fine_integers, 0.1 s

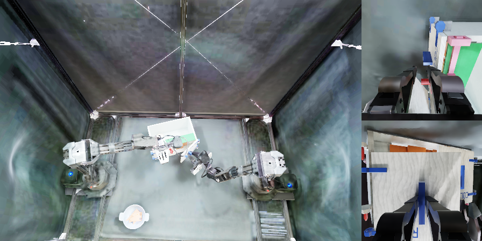R 131 -61 111, 66 71 -24, -74 68 1, 8. L 119 83 144, 7 -18 -98, 96 28 1, 16. Camera -238 6 1242, 46 0 -89, 2 -100 2
13092,-6097,11089,-7389,17003,5887,772,11911,8252,14411,17793,23810,-1625,1585

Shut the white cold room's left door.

13246,-6423,10533,-7433,17059,5762,0,10873,8118,13679,18082,23849,-1565,1585
